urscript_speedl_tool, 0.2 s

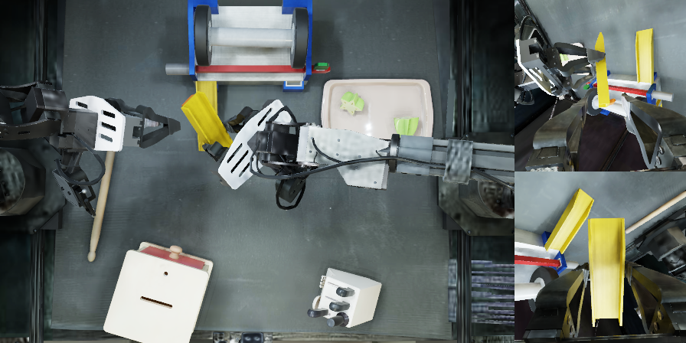R -59 694 76, -59 80 11, -59 -33 -74, 40. L -129 614 89, 68 73 2, -71 65 27, 42. Camera 854, 1 100 3, 100 -1 0

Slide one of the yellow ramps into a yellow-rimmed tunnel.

speedl(in_tool([0.000, 0.000, 0.000, 0.00, 0.00, 0.00]), a=5) # right
rq_move(138) # right
speedl(in_tool([-0.015, -0.007, -0.008, 0.02, -0.06, 0.03]), a=5) # left
rq_move(78) # left
